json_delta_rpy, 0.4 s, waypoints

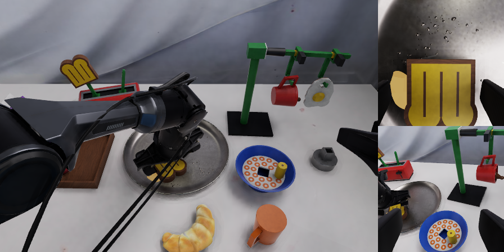R 268 -253 242, 82 47 -33, 41 -88 -24, 75. L 399 53 29, 26 21 -94, 57 -82 -2, 87. Camera 17 -5 497, 73 0 -68, -1 -100 -1

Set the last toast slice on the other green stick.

{"right": {"position": {"x": 0.0, "y": -0.1, "z": -0.2}, "rotation": {"roll": 0.1, "pitch": 0.1, "yaw": 0.0}}, "left": {"position": {"x": 6.9, "y": 1.2, "z": -11.5}, "rotation": {"roll": -0.9, "pitch": -0.9, "yaw": 0.1}, "grip": 0.86}}
